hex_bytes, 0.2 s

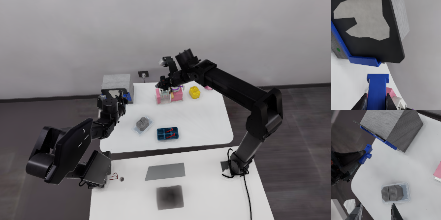R -34 659 463, -74 66 17, 62 54 57, 29. L -215 769 456, 11 52 85, 28 -84 47, 18. Camera 931, -1 89 46, 100 2 0

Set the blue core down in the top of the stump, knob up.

7FF7F9802800800800AD571092C7C671960B53FFFF
